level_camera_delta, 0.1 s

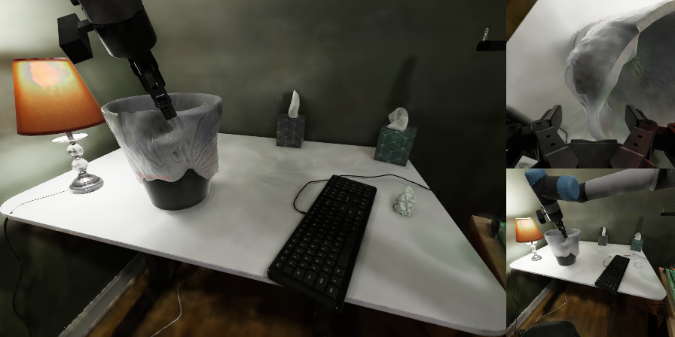R -171 85 465, 11 86 49, -47 -40 79, 73. Camera 389, 0 44 90, 100 0 0

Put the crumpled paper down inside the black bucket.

R520481503504487525512
